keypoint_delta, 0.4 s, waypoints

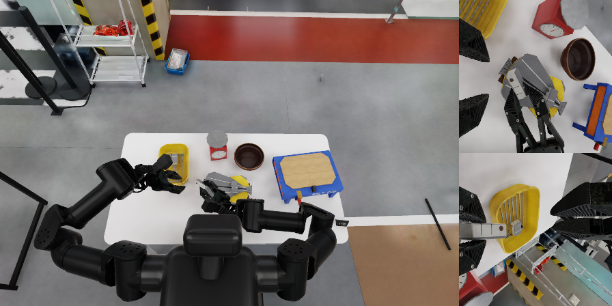R -97 1202 507, -58 40 71, 45 -57 68, 22. L -187 1143 491, 58 78 23, 44 -7 -90, 46. Camera 1374, 2 87 49, 100 -2 0

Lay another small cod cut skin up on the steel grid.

R507497503489486495465498472 L507483491502496468519497485
